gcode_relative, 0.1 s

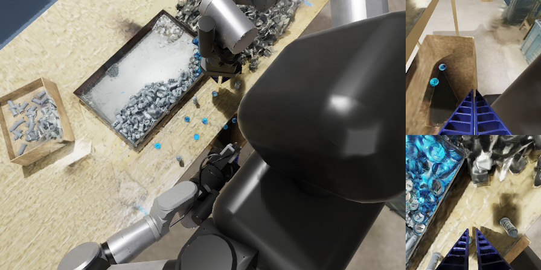R 293 -181 31, 4 -9 -100, -84 -54 1, 13. L 105 -53 -59, -7 -86 -50, -100 5 5, 4. Camera 128 114 699, 14 -17 -98, -78 -63 0

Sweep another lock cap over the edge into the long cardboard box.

T1 G91 G1 X2.1 Y6.1 Z-6.2 A0.6 B0.2 C4.6 S12.6
T2 G91 G1 X0.0 Y0.0 Z0.0 A0.0 B0.0 C0.0 S0.0
